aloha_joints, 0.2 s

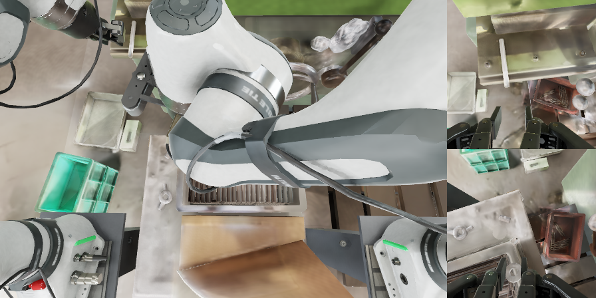R joints 57 17 6 -123 0 150 -10, 275 124 203, 6 17 -98, 95 -30 0, 23. L joints -27 -14 13 -157 23 165 -28, 468 302 261, 39 -4 -92, -12 -99 0, 34. Camera 62 23 723, 29 2 -96, 1 -100 -2
[-0.463, -0.243, 0.231, -2.739, 0.400, 2.883, -0.485, 0.39, 0.996, 0.291, 0.106, -2.144, 0.001, 2.612, -0.179, 0.26]

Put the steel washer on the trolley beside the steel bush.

[-0.463, -0.243, 0.231, -2.739, 0.400, 2.883, -0.485, 0.38, 1.037, 0.388, 0.130, -1.988, -0.054, 2.492, -0.227, 0.00]
